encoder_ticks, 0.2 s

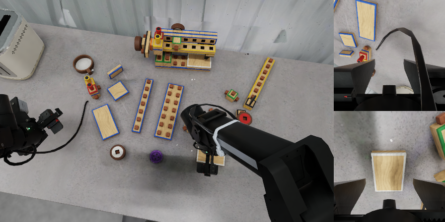R joints 31 117 64 -44 14 126, 282 -134 50, -1 -25 -97, 100 -9 1, 84. L joints 22 74 46 -37 10 -22, 281 333 179, 41 -1 -91, -60 75 -28, 50. Camera 134 1 757, 37 3 -93, 8 -100 0
2395,3382,2780,1546,2210,3482,84,2294,2890,2572,1627,2166,1802,50

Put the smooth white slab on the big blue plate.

2392,3390,2775,1560,2210,3478,85,2294,2889,2572,1627,2166,1802,51
